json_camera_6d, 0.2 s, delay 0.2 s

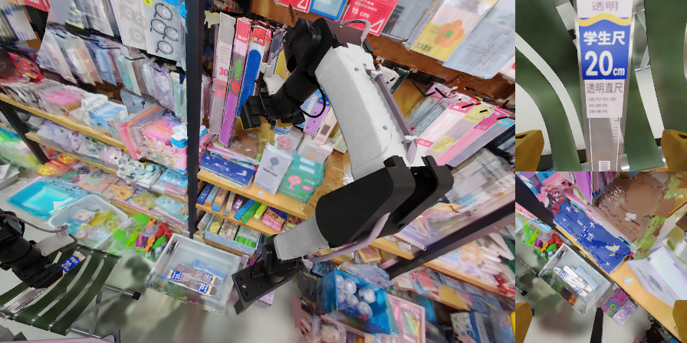R 19 -125 499, -43 27 86, 86 -17 48, 94. L -647 300 575, -22 70 68, 86 47 -21, 79. Camera 563, 23 -68 -69
{"right": {"position": [0.019, -0.125, 0.499], "rotation": [-0.279, -0.947, 0.161, 0.861, -0.172, 0.479], "gripper": 0.094}, "left": {"position": [-0.647, 0.300, 0.575], "rotation": [0.466, -0.540, 0.701, 0.857, 0.473, -0.205], "gripper": 0.079}}

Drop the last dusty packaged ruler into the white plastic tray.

{"right": {"position": [0.019, -0.125, 0.499], "rotation": [-0.278, -0.947, 0.160, 0.861, -0.172, 0.479], "gripper": 0.094}, "left": {"position": [-0.658, 0.330, 0.595], "rotation": [0.464, -0.539, 0.703, 0.859, 0.468, -0.208], "gripper": 0.080}}
